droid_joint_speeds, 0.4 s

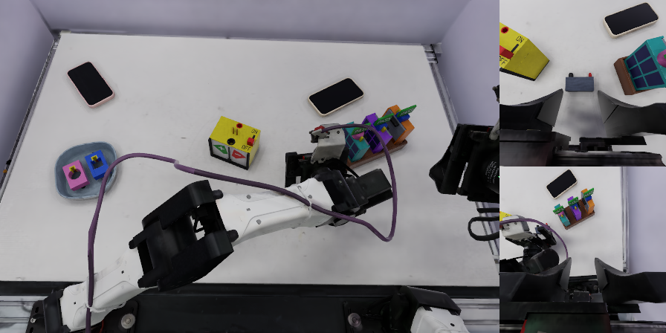R joints -9 50 68 -63 -3 -4, 214 -331 252, 71 -6 -70, -7 -100 1, 52. L joints -68 142 117 -45 -58 -66, 314 -140 47, 86 14 -49, 15 -99 -2, 77. Camera -2 8 698, 44 -3 -90, 0 -100 3

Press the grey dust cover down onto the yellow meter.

[0.00, 0.00, 0.00, 0.00, 0.00, 0.00, 0.46, 0.05, 0.04, -0.10, 0.20, 0.01, 0.08, 0.19]
